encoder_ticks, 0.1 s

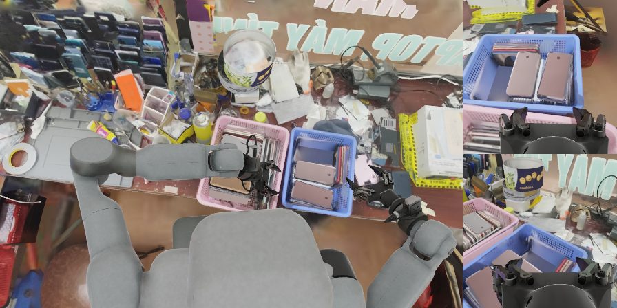R joints 84 -74 -86 117 3 -29 -79, 303 -445 226, 75 31 -58, 40 -92 2, 89. L joints -14 -70 75 -104 -56 36 13, 302 -190 165, -8 -64 -77, -99 16 -4, 76. Camera 60 -12 1322, 29 -2 -96, -7 -100 0
3002,1211,1065,3382,2087,1717,1150,89,1883,1252,2903,869,1409,2453,2198,76

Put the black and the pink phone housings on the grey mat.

3002,1211,1065,3382,2087,1717,1150,89,1871,1175,2917,947,1418,2435,2252,76
